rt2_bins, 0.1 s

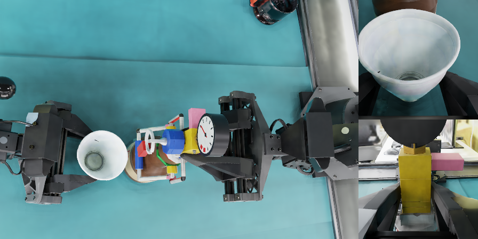R -42 -19 212, 7 99 10, 100 -7 -1, 26. L -36 71 35, -15 -94 -32, -99 15 2, 53. Camera -114 199 696, 19 -38 -90, -9 -92 37

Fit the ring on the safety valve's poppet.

0 128 128 128 128 128 128 255 128 127 128 128 128 128 63
